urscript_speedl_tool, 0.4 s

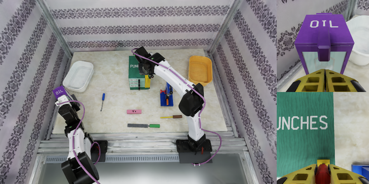R 36 755 575, -2 86 51, 100 2 1, 14. L -453 829 399, -55 31 77, 82 0 58, 0. Camera 957, -2 87 49, 100 2 0

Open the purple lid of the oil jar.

speedl(in_tool([0.025, -0.008, -0.023, 0.07, 0.11, 0.04]), a=5) # right
rq_move(255) # right
speedl(in_tool([0.093, 0.001, -0.013, -0.01, -0.37, -0.01]), a=5) # left
rq_move(255) # left
